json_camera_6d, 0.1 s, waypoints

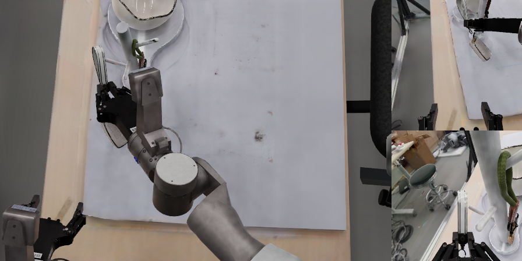R -164 -76 1039, -52 -62 58, 84 -27 47, 15. L -240 131 977, 14 -64 76, 99 17 -4, 70. Camera 1108, 0 -24 -97
{"right": {"position": [-0.164, -0.076, 1.039], "rotation": [0.134, -0.733, -0.666, 0.841, -0.271, 0.468], "gripper": 0.015}, "left": {"position": [-0.240, 0.131, 0.977], "rotation": [0.105, -0.750, -0.653, 0.985, 0.168, -0.036], "gripper": 0.070}}

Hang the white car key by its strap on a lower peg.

{"right": {"position": [-0.160, -0.073, 1.043], "rotation": [0.133, -0.731, -0.669, 0.840, -0.275, 0.468], "gripper": 0.000}, "left": {"position": [-0.240, 0.131, 0.977], "rotation": [0.104, -0.750, -0.653, 0.985, 0.168, -0.036], "gripper": 0.070}}
